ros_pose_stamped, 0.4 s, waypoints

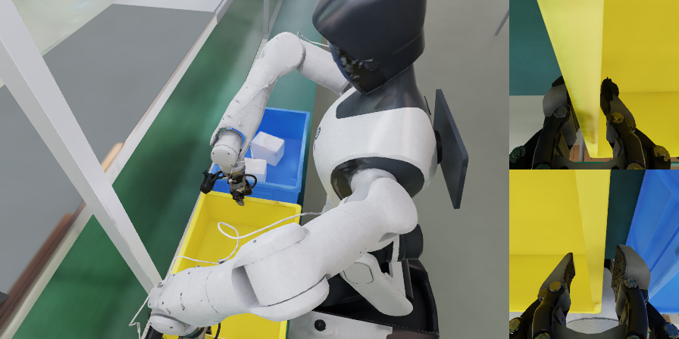R 343 8 162, -15 1 -99, 0 -100 -1, 41. L 342 458 137, -15 0 -99, 0 -100 0, 13. Camera 176 645 1042, 13 -66 -74, -98 -19 0
right_pose: {position: {x: 0.3427, y: 0.0078, z: 0.1616}, orientation: {x: -0.997, y: -0.003, z: 0.076, w: 0.005}}
right_gripper: {position: 0.0411}
left_pose: {position: {x: 0.3422, y: 0.4577, z: 0.1373}, orientation: {x: -0.997, y: -0.001, z: 0.073, w: 0.001}}
left_gripper: {position: 0.0135}

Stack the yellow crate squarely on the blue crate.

right_pose: {position: {x: 0.3394, y: 0.0058, z: 0.1344}, orientation: {x: -0.997, y: -0.002, z: 0.076, w: 0.000}}
right_gripper: {position: 0.0000}
left_pose: {position: {x: 0.3420, y: 0.4581, z: 0.1372}, orientation: {x: -0.997, y: -0.001, z: 0.072, w: 0.001}}
left_gripper: {position: 0.0000}
